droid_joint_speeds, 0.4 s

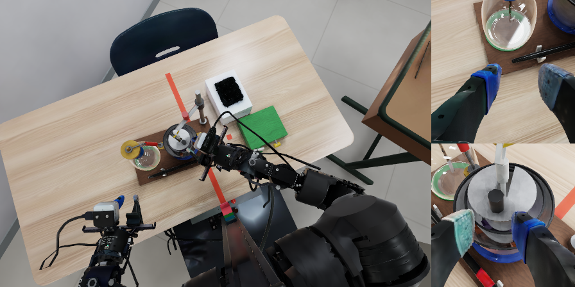R joints 2 27 -44 99 21 -2 -17, 284 14 147, 66 61 -45, 67 -74 -2, 27. L joints 55 -46 -21 123 -42 -11 18, 210 221 190, 73 -28 -62, -36 -93 0, 31. Camera 144 1 770, 18 -8 -98, -41 -91 0

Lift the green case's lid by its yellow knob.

[-0.40, 0.30, 0.16, 0.26, 0.06, -0.19, 0.11, 0.70, 0.00, 0.00, 0.00, 0.00, 0.00, 0.00, 0.00, 0.65]
